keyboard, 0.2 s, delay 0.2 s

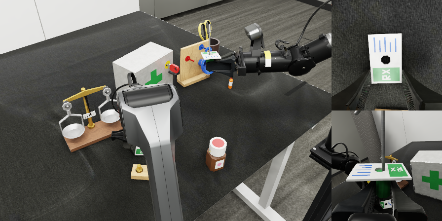R 120 416 700, -99 8 7, 8 26 96, 20. L -76 669 622, 1 98 17, 100 0 -4, 43. Camera 685, 0 64 77, 100 1 0

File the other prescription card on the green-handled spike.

R> x13 L> a1 r22 s13 i1 e4 j3 x5
